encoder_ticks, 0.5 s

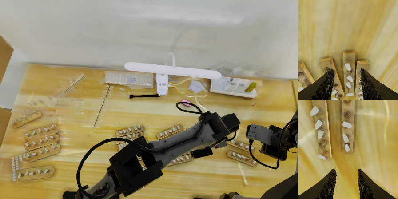R joints -36 90 62 -63 0 -107, 214 -383 80, -1 1 -100, 94 -34 -1, 33. L joints -60 127 105 -70 0 15, 209 -133 49, -2 3 -100, -97 -25 1, 40. Camera 52 34 854, 39 1 -92, 5 -100 1
1640,3074,2759,1334,2044,835,33,1360,3492,3248,1248,2051,2216,40

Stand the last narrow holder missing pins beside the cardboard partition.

1640,3074,2759,1334,2044,835,34,1353,3491,3244,1272,2045,2201,41
